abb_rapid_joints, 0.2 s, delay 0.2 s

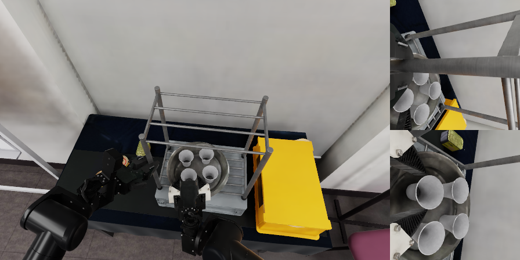R joints -17 -16 63 -99 -55 24 -59, 508 70 188, 78 14 -61, 18 -98 0, 67. L joints 13 33 0 -126 25 45 -18, 493 192 349, 74 -47 -47, -53 -84 0, 18. Camera 152 3 1051, 57 7 -82, 12 -99 0
T_ROB_R: MoveAbsJ [-17.0,-16.4,62.6,-99.0,-54.8,24.1,-59.2], vmax, fine, tool0;
T_ROB_R: g_MoveTo 67.1;
T_ROB_L: MoveAbsJ [12.7,32.6,0.2,-125.9,25.2,45.1,-17.5], vmax, fine, tool0;
T_ROB_L: g_MoveTo 18.0;

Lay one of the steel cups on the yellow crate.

T_ROB_R: MoveAbsJ [-18.7,-17.1,64.4,-98.9,-56.8,22.6,-59.9], vmax, fine, tool0;
T_ROB_R: g_MoveTo 11.1;
T_ROB_L: g_MoveTo 0.0;
